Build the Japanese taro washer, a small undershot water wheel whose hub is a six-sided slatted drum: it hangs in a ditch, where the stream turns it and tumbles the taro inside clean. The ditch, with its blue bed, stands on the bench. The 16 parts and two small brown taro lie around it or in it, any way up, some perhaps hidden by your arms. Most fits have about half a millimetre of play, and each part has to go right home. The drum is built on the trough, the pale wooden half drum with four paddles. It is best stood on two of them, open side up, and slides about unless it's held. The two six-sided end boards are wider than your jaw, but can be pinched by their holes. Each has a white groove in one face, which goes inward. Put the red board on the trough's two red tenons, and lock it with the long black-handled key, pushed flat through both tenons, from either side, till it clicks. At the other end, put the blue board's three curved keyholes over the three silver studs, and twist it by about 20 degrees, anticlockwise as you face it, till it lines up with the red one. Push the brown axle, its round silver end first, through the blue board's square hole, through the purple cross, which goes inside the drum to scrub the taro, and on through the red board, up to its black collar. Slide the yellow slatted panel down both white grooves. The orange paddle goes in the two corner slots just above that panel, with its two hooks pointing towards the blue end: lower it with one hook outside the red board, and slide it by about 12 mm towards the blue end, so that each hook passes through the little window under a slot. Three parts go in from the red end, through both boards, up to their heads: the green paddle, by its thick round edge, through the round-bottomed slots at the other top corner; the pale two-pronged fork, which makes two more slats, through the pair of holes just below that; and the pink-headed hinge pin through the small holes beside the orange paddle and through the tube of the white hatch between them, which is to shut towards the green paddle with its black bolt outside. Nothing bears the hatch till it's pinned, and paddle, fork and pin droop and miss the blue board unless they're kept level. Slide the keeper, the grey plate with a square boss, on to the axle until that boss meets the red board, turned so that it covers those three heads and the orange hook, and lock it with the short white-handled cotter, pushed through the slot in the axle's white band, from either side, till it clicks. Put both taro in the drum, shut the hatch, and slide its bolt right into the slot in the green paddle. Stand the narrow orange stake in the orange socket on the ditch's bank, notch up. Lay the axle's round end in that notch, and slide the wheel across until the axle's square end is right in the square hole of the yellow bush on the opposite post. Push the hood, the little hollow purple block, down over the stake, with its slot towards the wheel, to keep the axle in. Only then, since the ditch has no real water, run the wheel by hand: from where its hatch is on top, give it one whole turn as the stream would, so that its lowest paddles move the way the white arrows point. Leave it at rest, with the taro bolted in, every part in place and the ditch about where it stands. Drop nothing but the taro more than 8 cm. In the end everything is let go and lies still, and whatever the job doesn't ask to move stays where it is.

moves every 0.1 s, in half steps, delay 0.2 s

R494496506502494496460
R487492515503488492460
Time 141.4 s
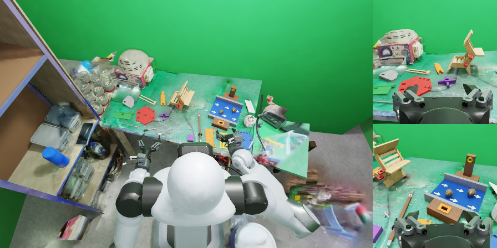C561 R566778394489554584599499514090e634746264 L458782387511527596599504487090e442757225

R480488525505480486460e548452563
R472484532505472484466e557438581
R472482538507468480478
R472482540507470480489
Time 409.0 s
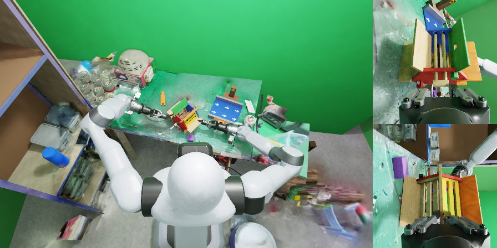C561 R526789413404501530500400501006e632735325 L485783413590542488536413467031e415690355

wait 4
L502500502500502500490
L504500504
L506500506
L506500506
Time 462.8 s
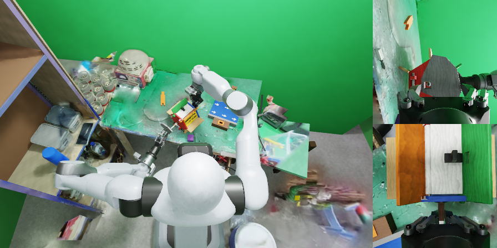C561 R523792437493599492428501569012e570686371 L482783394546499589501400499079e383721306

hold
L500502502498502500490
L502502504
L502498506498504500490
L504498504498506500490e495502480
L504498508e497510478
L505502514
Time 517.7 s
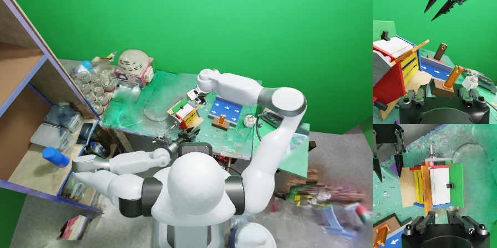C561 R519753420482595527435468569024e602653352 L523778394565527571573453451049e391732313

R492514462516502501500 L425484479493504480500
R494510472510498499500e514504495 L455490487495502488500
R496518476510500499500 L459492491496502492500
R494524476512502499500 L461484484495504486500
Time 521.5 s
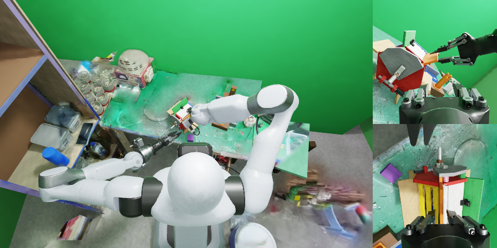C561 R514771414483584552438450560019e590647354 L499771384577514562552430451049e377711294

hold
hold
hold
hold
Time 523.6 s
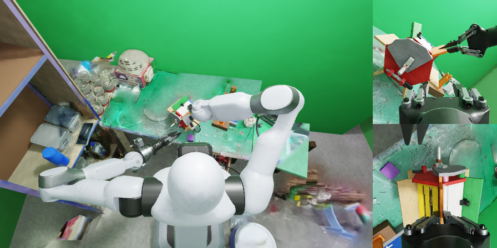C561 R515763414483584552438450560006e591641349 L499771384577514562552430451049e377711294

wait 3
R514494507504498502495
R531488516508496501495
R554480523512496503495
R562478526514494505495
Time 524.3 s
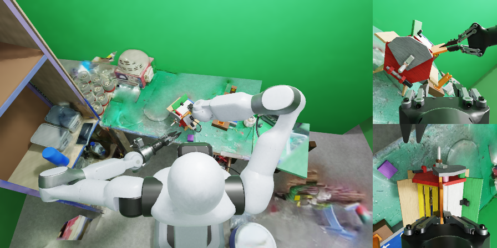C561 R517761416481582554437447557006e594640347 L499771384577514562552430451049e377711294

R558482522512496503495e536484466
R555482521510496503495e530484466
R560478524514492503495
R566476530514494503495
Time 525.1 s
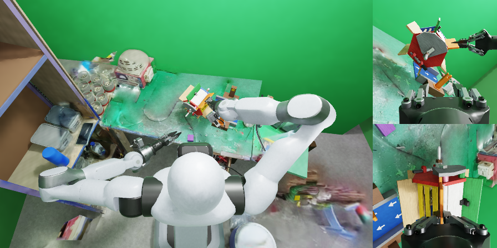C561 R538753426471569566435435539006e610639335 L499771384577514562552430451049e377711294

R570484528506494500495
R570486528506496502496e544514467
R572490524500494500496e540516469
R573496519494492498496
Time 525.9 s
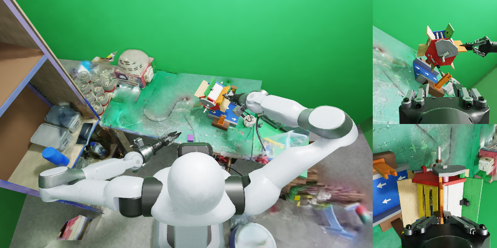C561 R565750434461570561430435530006e624642324 L499771384577514562552430451049e377711294

R571504518486492493496
R563508512486494493496
R555510511488496493496
R535504508492498497496e504512508
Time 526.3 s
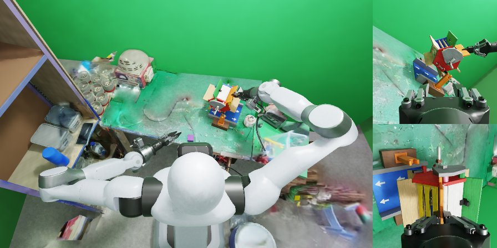C561 R577751435461577550425442532006e624643324 L499771384577514562552430451049e377711294

R526510506494498496496e506514508
R518512503
R518512503496498498495
R510506501
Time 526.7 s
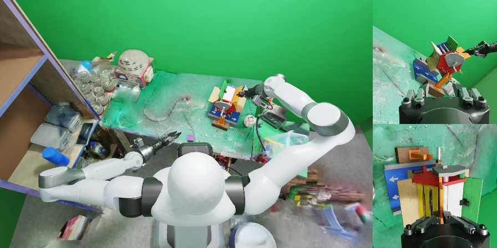C561 R584753437463582544422447533006e624644326 L499771384577514562552430451049e377711294

R504508502
R498510500
R498516500
R498516500
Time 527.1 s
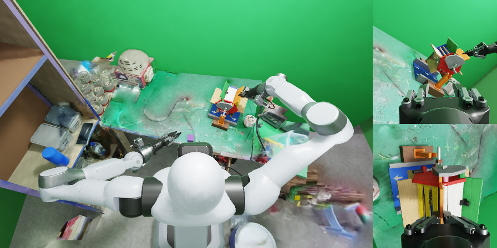C561 R587755437464583543421448533006e624646328 L499771384577514562552430451049e377711294

R498514500
R498506502
hold
hold
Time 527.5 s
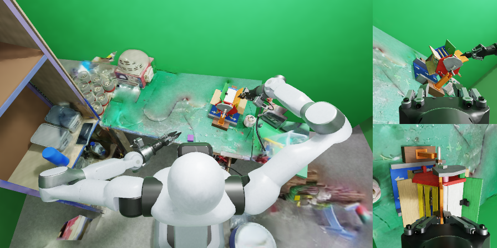C561 R587758437464583543421448533006e624647329 L499771384577514562552430451049e377711294

R496498500
R496498500
hold
hold
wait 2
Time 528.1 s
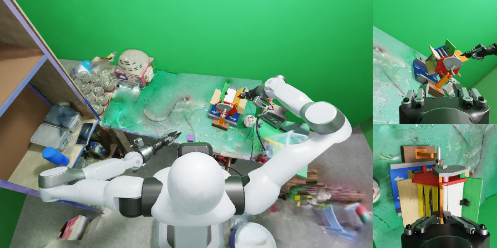C561 R586758437463583543421448533006e624647329 L499771384577514562552430451049e377711294

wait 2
R500506500
R500512502498500500496
R500518500
R500516500
R498512502
R500512502
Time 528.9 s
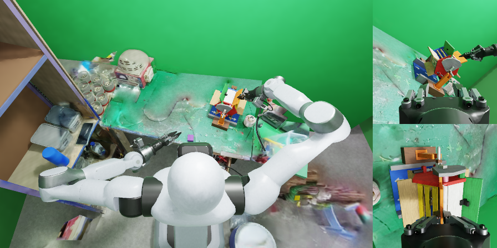C561 R586760437463583542422448534006e624648330 L499771384577514562552430451049e377711294

R500512502
R502512502
R500508500
hold
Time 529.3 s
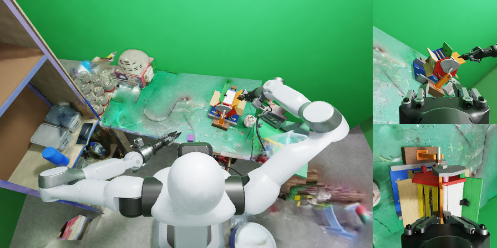C561 R586763437463583542422448534006e624649331 L499771384577514562552430451049e377711294

hold
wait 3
R500504500
R500508500
R500510500
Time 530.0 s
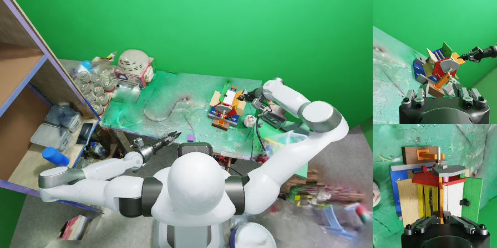C561 R586763437463583542421448533006e624649331 L499771384577514562552430451049e377711294

R500508502
R500504502
hold
hold
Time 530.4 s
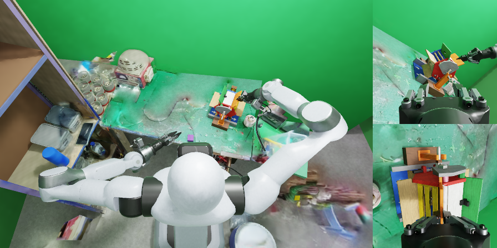C561 R586765437463583542421448533006e624650332 L499771384577514562552430451049e377711294

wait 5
R502500502500502498496
R504502506
R504502506
R504502508
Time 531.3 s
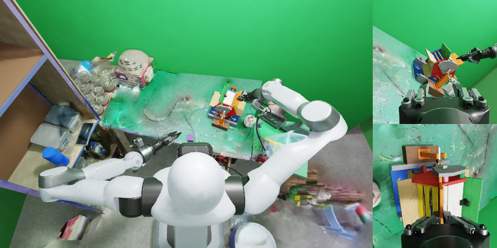C561 R586765438464583542421449534006e624650333 L499771384577514562552430451049e377711294

R505500510
R505500510
R504500506
hold
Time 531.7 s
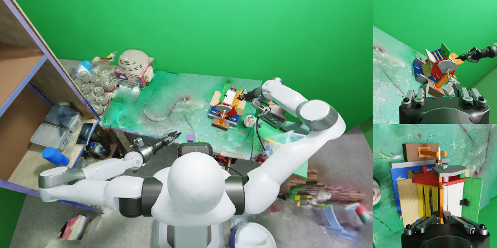C561 R587765439464583542421449534006e623650334 L499771384577514562552430451049e377711294

hold
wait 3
R502500504500500500506
R503500510
R505500512
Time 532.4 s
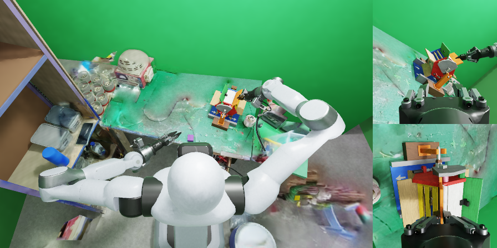C561 R588765440464583542421449534006e623650334 L499771384577514562552430451049e377711294

R505500512
R502500506
R502500504
R502500504
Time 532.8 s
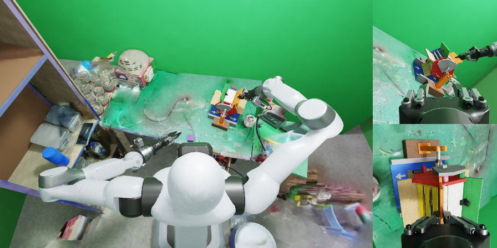C561 R588765441464583542421449534006e622651335 L499771384577514562552430451049e377711294

R502500504
R502500504
R502500504
R502500504
R502500504
R502500504
R502500504
R502500504
R502500504
R502500504
R502500504
R502500504
R500500502500502500490 L497500516500506500500
R500500500 L492500531500512500500
R502500500500500498519 L484496559502518500500
R502500500500500498519 L480498571502522500500
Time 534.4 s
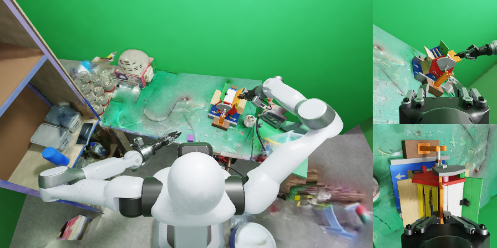C561 R588765441464583542422448534006e622651335 L499771386580515558549430449049e378712295

R502502498500500500516 L480496563504514502500
R502508494498500500505 L480498563502516502500
R504508494 L486500565500524500500
R504508494 L478498571504518500500
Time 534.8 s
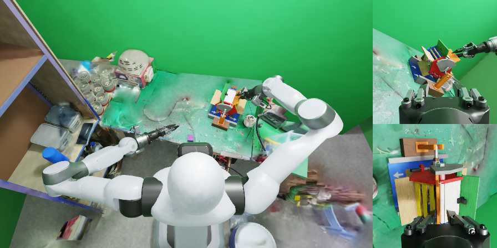C561 R588764442464583543422448534024e622651335 L497771396588514544540429442049e380715302

R502506494 L478500570502516500500
R502504496 L480502571500522502500
R502504496 L482498559502514502500e529528546
R507490492 L483498549502508502500e524524533
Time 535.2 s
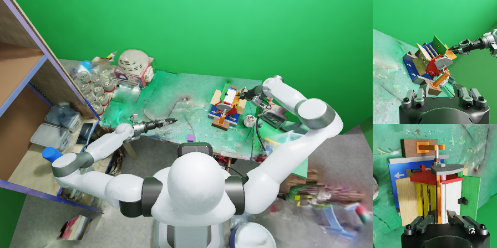C561 R588765442464583542421448534024e622651335 L494771408595514529530429436049e385720312

R513474485 L490502535500510500500
R519454481 L494498528
R521446477 L495498514
R511462481500508506527
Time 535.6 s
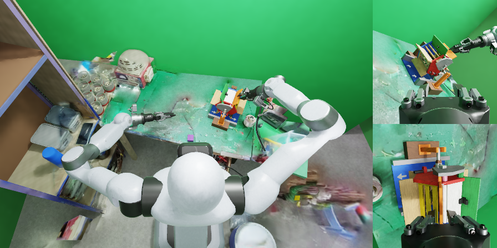C561 R590762439464583542421449535024e624649332 L492771415596514524527430434049e389723319

R499478488499512510527
R493490486495518514518
R491488491495526518500
R489490489495528520500
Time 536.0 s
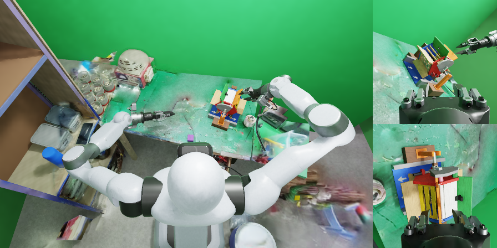C561 R591755436462582543427445540048e627647326 L491771416596514524527430434049e389723319

R487490487495528522500e528512468
R487488487495528522500e530514466
R483486487495528522500
R481484487495528522500
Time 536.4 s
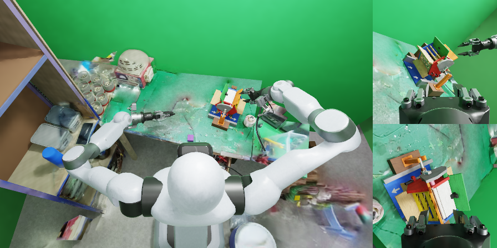C561 R590754434460578548446438557050e630648321 L491771416596514524527430434049e389723319

R485488487493528522500
R487488487493528522500
R487488487495528522500
R485488485495528522500
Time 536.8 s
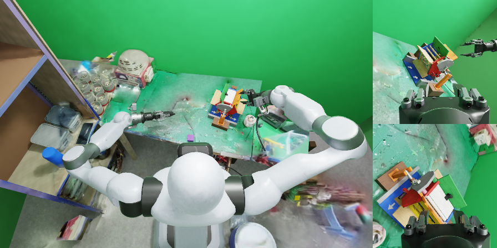C561 R587751432458573554471433568050e635650315 L491771416596514524527430434049e390723319

R485488485495528522500
R483488487495528522500e526526466
R483492485495528522500e526530468
R473494484496528524500
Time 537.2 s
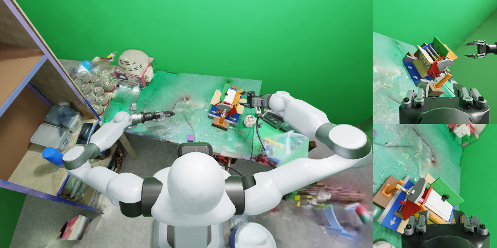C561 R585750429460569561501434575050e639653309 L491771416596514524527430434049e390723319

R469496482495528522500
R464506476495528520500
R458512477495528520500
R452522471495528522500
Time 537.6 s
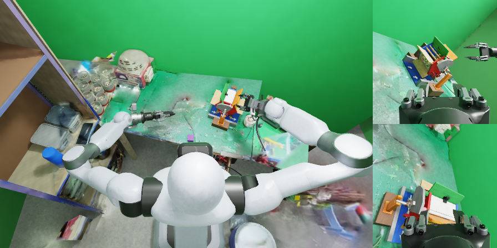C561 R580750425463565567528439574050e643659304 L491771416596514524527430434049e390723319

R448530467495528520500e514538505
R443538461493526518500
R439538462493524518500
R456528473495516512500
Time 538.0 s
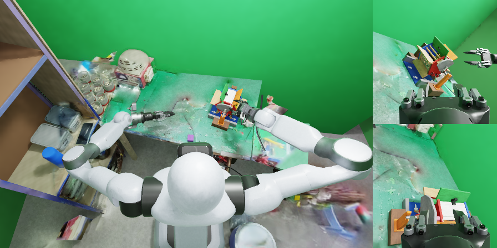C561 R572756420469562572552448567050e645664305 L491771416596514524527430434049e390723319

R458530473495514510500
R454536475497520512500
R448540469495518510500
R448540467495518510500
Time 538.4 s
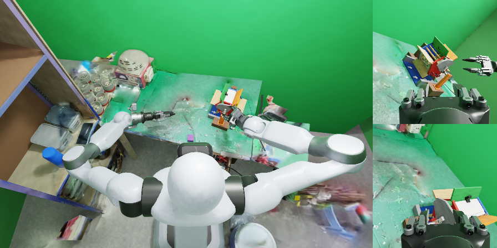C561 R564762415475562574567456560050e644667313 L491771416596514524527430434049e390723319

R446540469495520512500e476528568
R448542465495516512500e476534564
R448538469495518512500
R448542467495520512500
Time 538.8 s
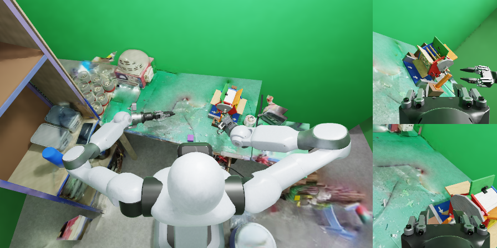C561 R554771409480562576578464550050e638671327 L491771416596514524527430434049e390723319

R448538469495516512500
R450542467495518512500
R448540471495522512500
R448540469495518512500e454564557
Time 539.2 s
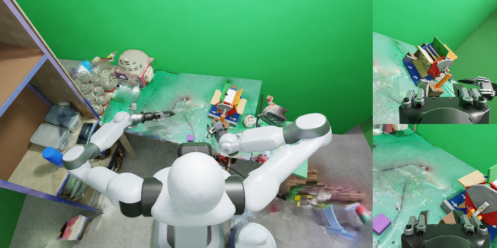C561 R545779403487563576588473538050e630679341 L491771416596514524527430434049e390723319

R452538473497518512500e453570549
R452544471495522512500
R450540473495520512500
R450538473495520512500
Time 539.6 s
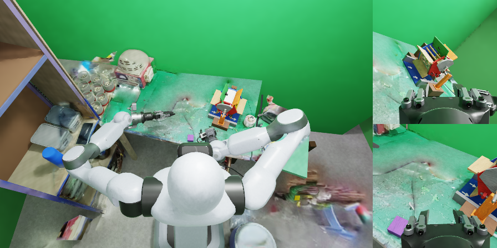C561 R537786398492565576594481527050e620690352 L491771416596514524527430434049e390723319

R452542471495522512500
R452538473495520512500
R461534478495518510500
R467528482497516510500
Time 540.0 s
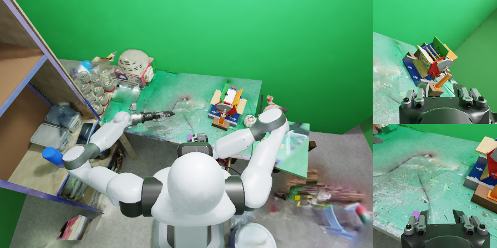C561 R526795391498568574599491511050e606704361 L491771416596514524527430434049e390723319

R471524486499512508500e455528515
R475520490498510506500e463520510
R483516491498508502500
R492510495
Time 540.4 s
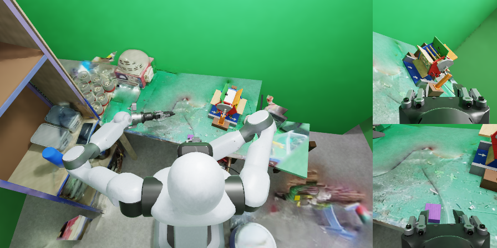C561 R520801388501569572600498501050e598711363 L491771416596514524527430434049e390723319

R490506497500504502500
R490506497500506504500
R488508495498506504500
R490508495498506502500e492518499
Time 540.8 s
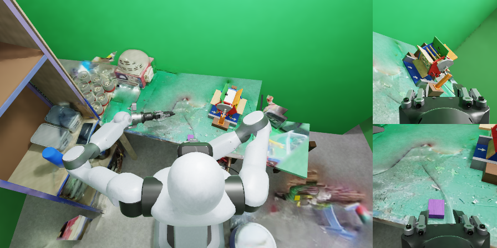C561 R519802386502570572600499498050e594714364 L491771416596514524527430434049e390723319

R490508495500504502500e484508503
R492506497500504502500e484502505
hold
R500498504
